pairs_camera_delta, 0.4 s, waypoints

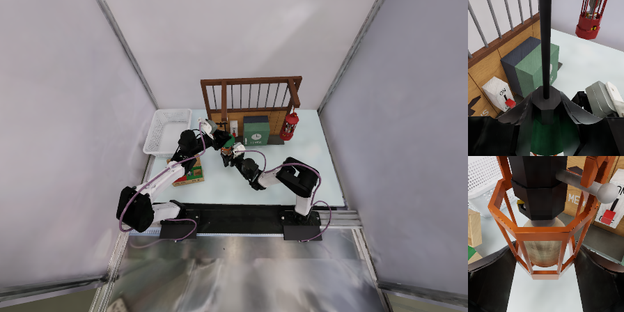R -36 -23 947, -58 -71 40, 81 -50 30, 64. L -33 -99 824, 83 -50 26, 56 71 -43, 28. Camera 961, -2 -50 -86

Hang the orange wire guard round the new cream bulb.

R: position x=+2 y=+11 z=+16 rotation rx=-1.7 ry=+2.4 rz=-1.4 grip=-41 | L: position x=+0 y=-1 z=+0 rotation rx=+0.1 ry=-0.3 rz=+0.0 grip=-28
